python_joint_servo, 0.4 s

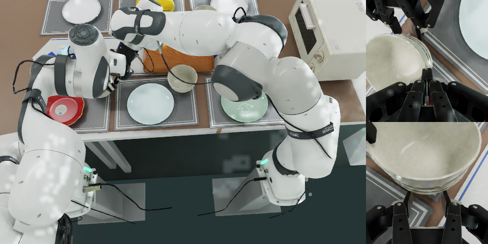R joints 66 37 -20 -92 65 124 -111, 358 241 40, -37 56 -74, 83 56 0, 46. L joints 5 -65 -51 -164 -38 117 42, 278 250 111, 20 13 -97, -73 -64 -24, 4. Camera -257 -12 931, 41 -2 -91, -5 -100 0
right.servo_j([1.160, 0.644, -0.349, -1.600, 1.138, 2.158, -1.931])
right.gripper.move(0.046)
left.servo_j([0.087, -1.132, -0.892, -2.866, -0.661, 2.047, 0.737])
left.gripper.move(0.004)

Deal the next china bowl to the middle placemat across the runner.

right.servo_j([1.163, 0.644, -0.352, -1.600, 1.138, 2.159, -1.930])
left.servo_j([0.125, -1.163, -0.840, -2.792, -0.580, 1.949, 0.758])
left.gripper.move(0.000)
